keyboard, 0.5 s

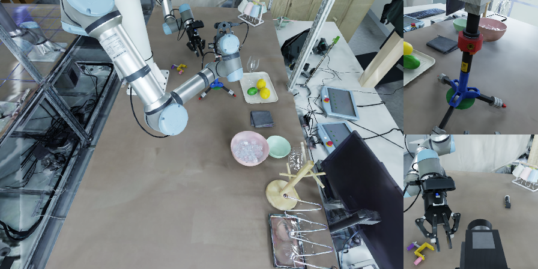R 95 652 1062, -7 54 84, 100 -1 9, 51. L -11 814 1223, 33 59 -74, -85 -16 -51, 30. Camera 1009, 0 82 58, 100 0 0

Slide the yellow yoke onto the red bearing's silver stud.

R> a48 s22 e23 x40 L> a92 f50 w63 i21 q13 j17
